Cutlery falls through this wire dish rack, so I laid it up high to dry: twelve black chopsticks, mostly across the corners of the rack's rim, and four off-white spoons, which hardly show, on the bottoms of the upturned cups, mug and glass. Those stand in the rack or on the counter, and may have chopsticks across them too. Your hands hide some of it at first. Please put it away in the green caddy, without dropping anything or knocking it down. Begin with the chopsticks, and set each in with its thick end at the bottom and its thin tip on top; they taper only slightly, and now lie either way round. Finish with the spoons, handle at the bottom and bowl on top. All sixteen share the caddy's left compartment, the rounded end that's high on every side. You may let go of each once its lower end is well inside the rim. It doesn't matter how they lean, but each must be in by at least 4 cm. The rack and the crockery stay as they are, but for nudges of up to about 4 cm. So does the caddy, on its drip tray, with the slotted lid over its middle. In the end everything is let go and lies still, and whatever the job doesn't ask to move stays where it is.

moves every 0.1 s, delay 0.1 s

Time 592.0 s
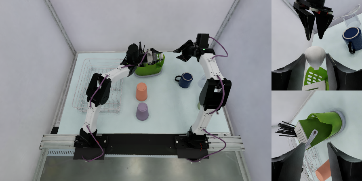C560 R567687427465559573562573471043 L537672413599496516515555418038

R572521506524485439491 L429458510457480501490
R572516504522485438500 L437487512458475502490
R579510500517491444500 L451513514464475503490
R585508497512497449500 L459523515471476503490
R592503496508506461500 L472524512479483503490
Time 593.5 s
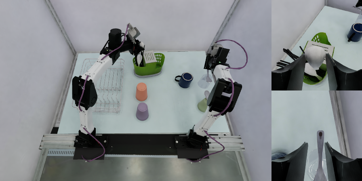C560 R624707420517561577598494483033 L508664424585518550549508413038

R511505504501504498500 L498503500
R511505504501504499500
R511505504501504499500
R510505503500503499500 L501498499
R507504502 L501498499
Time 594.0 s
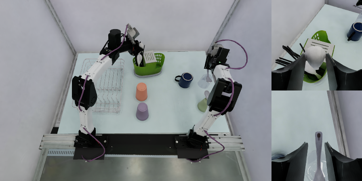C560 R625708420519560577598492482033 L507666424584519550550506414038

R504500502 L501498499
R501496502 L501497499
R500495502 L501498499
R500496502 L500498499
R500496502 L500498499
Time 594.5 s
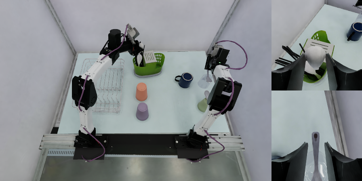C560 R627709420521561576598492480033 L507666424584519550550506414038

R500496501 L500498500
R500497501 L500497500
L500497500
L500497500
L500497500
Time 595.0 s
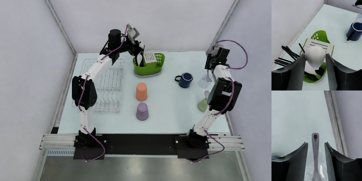C560 R627708421521560577598492480033 L507666424585519550550505413038

L500498500
L500498500
L497498501
L494498502500499500490
L489498504500498500490
L485498506500497500490
L485498505500497500490
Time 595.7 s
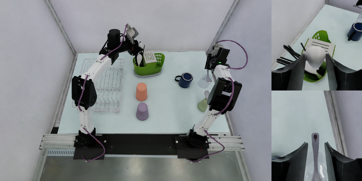C560 R627708421521560577598492480033 L506666425584519551551506414038

L486497504500497500490
L491496500
L496494498
L498494497
L499492497
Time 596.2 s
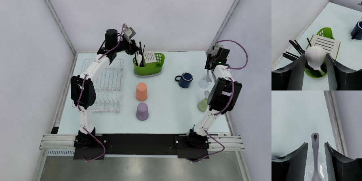C560 R627708421521560577598492480033 L502667427582520553553505415038

L499492497
L499492497
L499493497
L499495498
L500498499
hold
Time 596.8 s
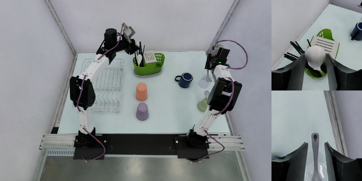C560 R627708421521560577598492480033 L501665426583518553553506416038

L500503501
L500503501
L500503501
L500503501
L500503501
L500503501
L500503501
L500503501
R501501502 L497491503502499500490
R502502503 L495479506505498499490
R502512503498500501500 L496485508504498499490
R502523502495500502500 L497493510502499500490
R501532501493500503500 L500515513498499501490
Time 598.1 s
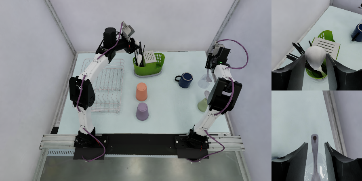C560 R628708421521560577598491480033 L501663426582517554554507416038

R499537500492500503500 L504535517494499503490
R498532498493500503500 L506558521490500504490
R498525498495500502500 L507574524487500505490
R498517498496500502500 L506573521487500505490
R498514498497500501500 L505564517489500504490
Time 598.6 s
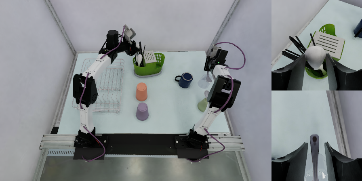C560 R628716422520564574598492480033 L502677431582524553554501416038

R498513498497500501500 L503545512493500503490
R498513498497500501500 L502531509495500502490
R498513498497500501500 L501519507
R498513498497500501500 L501513506
R498512498 L501510506
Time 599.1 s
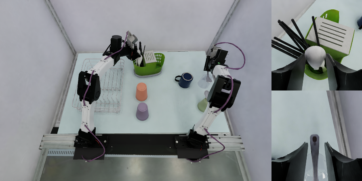C560 R628716422520565573598493480033 L503690433581531550554496416038

R497509498 L501510506
R498505498 L501510506
R498502498 L500509505
R498502498 L500505503
R498502498
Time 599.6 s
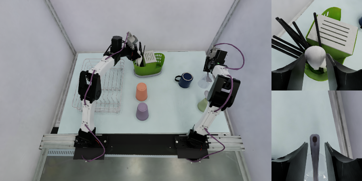C560 R628718422520566573598493480033 L503693434581532550554495416038

R498502498 L500496500
R499502498 L500496500
R499502498 L500498499
R499502498 L500498499
R499501498 L500498499
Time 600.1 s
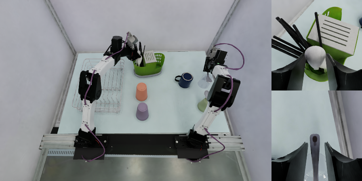C560 R628719422520566572598493480033 L503693435581532550554495416038

L500498499
L500498499
L500498500
L500498499
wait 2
R500498500
hold
R500498500501500500468 L500498500500500500519
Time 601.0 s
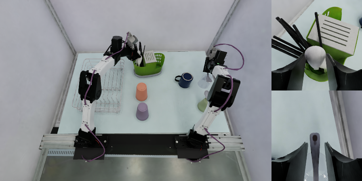C560 R628719421520567572598493480033 L503693435581532550554495416038

R500498500500500500468 L500499500500500500519
R500498500500500500481 L500498500500500500518
R500498501501500500485
R500498500501500500486
R500498500501500500485
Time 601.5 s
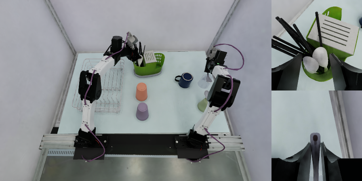C560 R628719421520567572598493480016 L503693434581532550554494416055

hold
R500496501 L499498499
R500494501 L498497498
R501480501504500498490 L493487491502501499500
R502466501507501497490 L489477485504502499500
R489450508511500497490 L497458468508509496500
R476439515514499497490 L507441454512516493500
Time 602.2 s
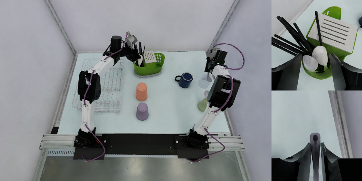C560 R628718421520566572598493480016 L502692434581532550554494416055

R446444527516497507490 L528434442518527488500
R420453538516494517490 L543435436522536485500
R417460536516498533490 L558453439529540486506
R426461529515502546490 L569470440533542487506
R444464518511509556490 L575490446541538489505
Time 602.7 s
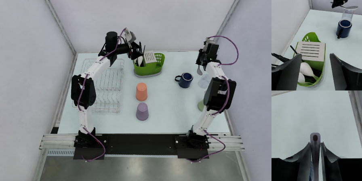C560 R605703429509556582598511482016 L510667417596509528527511404058

R457464510508513561490 L576503455547533490500
R460461507504516562490 L566527475548523493500
R461460505502517562490 L556545491546514495500
R459463503498519558490 L540547506541507497500
R456467501495520554490 L530540513537502497500
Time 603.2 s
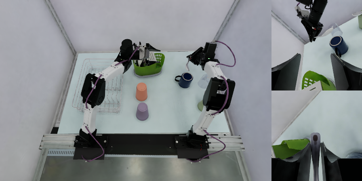C560 R589697431489554584563569464016 L536668403600495492496559420060

R450476499493518546490 L526527513530501497500
R441486497491515539490 L527519509523502497500
R445494496491511529490 L523516504514502498500
R455497496492509520490 L522516498507502499500
R474497497495507512490 L516517496
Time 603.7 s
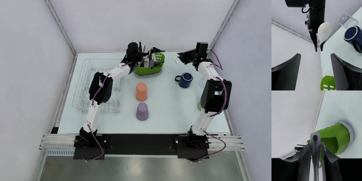C560 R570693431479554581516584449016 L543673408599494488498583444060

R486496498497506507490 L512516497
R495494499499504503490 L509517499
R498493499 L508518499
R498493499 L508519500
R498493499 L509519499497501502500
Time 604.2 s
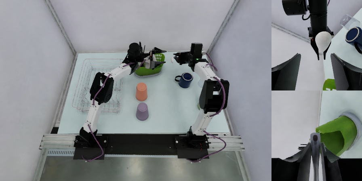C560 R565694430479556580506582444016 L544673407599493487499585447060

R498492499 L508518499497501502500
R497493499 L506513499
R498494500 L503505500
R499497501
L499498501
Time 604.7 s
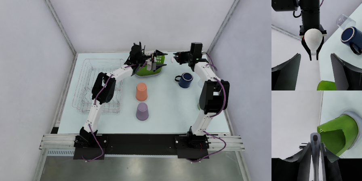C560 R564692430479556580506583444016 L547678406599495486496583445060

hold
hold
hold
L503499500
L508497500499501499500
L516495498498502498500
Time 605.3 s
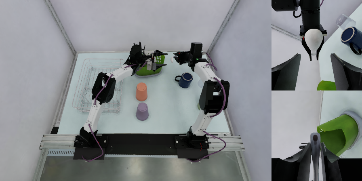C560 R564692430479556580506583444016 L547677407599495486496583445060

L523495496497504497500
L526500493495505498500
L525502492494505498500
L518501494495503499500
L513499496495502499500
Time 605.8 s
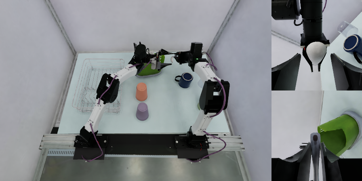C560 R564692430479555581506583445016 L555675405598492481496583444060

L507498498497501499500
R500502500 L503499500497500499500
R500502500 L502503500
L502504500
L502504501
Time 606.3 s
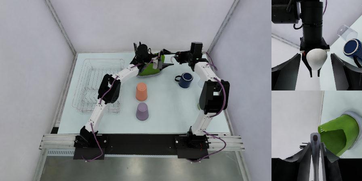C560 R564691430479555581507583445016 L557674404597491479496582443060

L502504501
L502504501
L501503500
hold
hold
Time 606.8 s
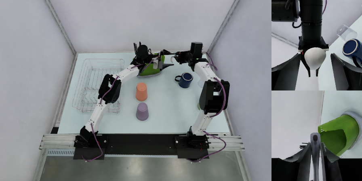C560 R564691430479555581507583445016 L557675404597490480496581441060

hold
hold
hold
L500501500500500501460
L500501500500500501460
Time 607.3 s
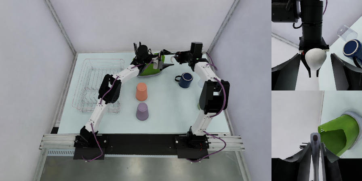C560 R564691430479555581507583445016 L557675404597490480497581441060

L500501500500500501460
L500501500500500501462
L500501500500500501462
L500501500500500501462
R500501500500500500529
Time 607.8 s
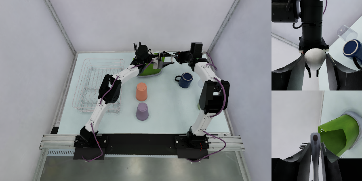C560 R564691430479555581507583445016 L557675404597490480496581441039

R500501500500500500529
R500501500500500500526
L499497500
L499495500
L499494500
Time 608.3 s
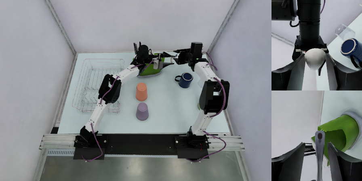C560 R564691430479555581507583445044 L558677404598491480495580440039

L499494500
R501499498 L499494499
R501498495 L499494499
R504496478500497495500 L498497504498497500490
R507495460500493489500 L497499510495493502490
R521492439501485475500 L490491517486485505490
R533482428504478463500 L483483521479478507490
R547483426504471453500 L468459525470469506490
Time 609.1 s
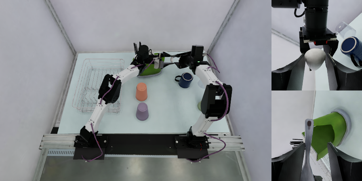C560 R566692420480559579521581445044 L557678407599493487497576435039

R552493425502466447500 L456433524465464502490
R550507424497461444513 L443421525461459496490
R547517422492458443513 L434424527458456491490
R545520421489455444510 L422452533455454488490
R545518421488454445500 L415479538453452486490
